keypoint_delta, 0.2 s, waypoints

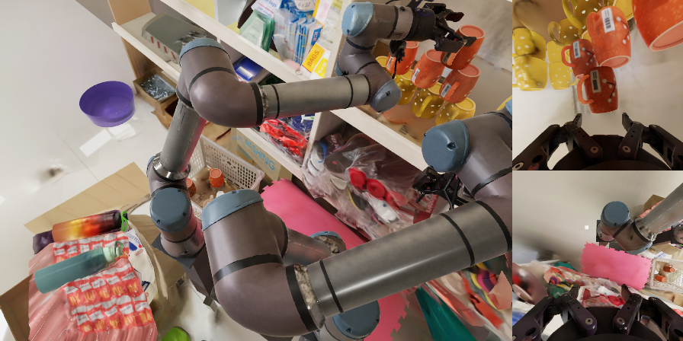R 420 646 339, -1 100 0, -88 0 48, 88. L 536 454 748, 99 12 8, -6 -16 99, 83. Camera 1723, 0 82 57, 100 0 0

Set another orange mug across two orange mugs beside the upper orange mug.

R500500500 L495500496500490497500492506
